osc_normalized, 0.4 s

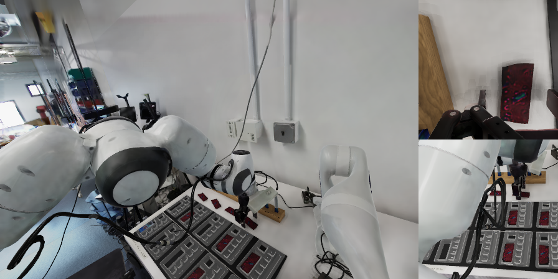R 699 36 14, 0 -1 -100, -100 0 0, 71. Camera 290 -402 644, 50 80 -34, 81 -57 -16

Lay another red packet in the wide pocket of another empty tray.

[-0.003, -0.005, 0.003, 0.010, -0.005, 0.018, 0.27]
